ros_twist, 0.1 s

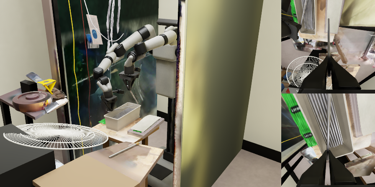R 486 -71 123, -15 6 -99, 17 98 3, 7. L 515 120 314, 0 0 -100, -28 96 0, 7. Camera 1645 1198 853, -71 -62 -34, -66 75 0

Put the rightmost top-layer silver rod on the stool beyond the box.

right_twist: {linear: {x: 0.057, y: -0.015, z: 0.004}, angular: {x: 0.05, y: 0.02, z: -0.73}}
right_gripper: {position: 0.000}
left_twist: {linear: {x: 0.000, y: 0.000, z: 0.000}, angular: {x: 0.00, y: 0.00, z: 0.00}}
left_gripper: {position: 0.000}
